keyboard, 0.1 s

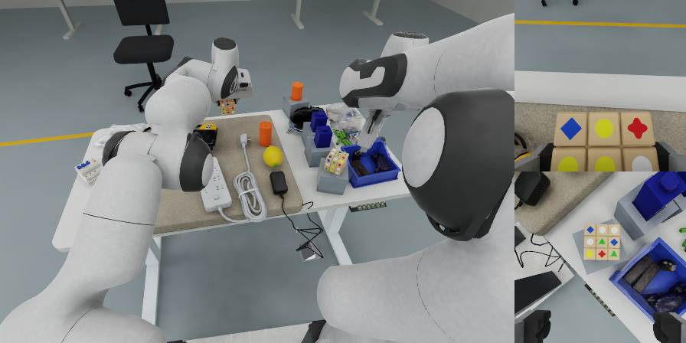R 326 488 600, 0 100 0, 54 -1 84, 77. L -122 571 932, -8 93 35, 97 0 23, 56. Camera 728, 0 72 69, 100 0 0

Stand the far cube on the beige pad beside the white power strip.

L> x6
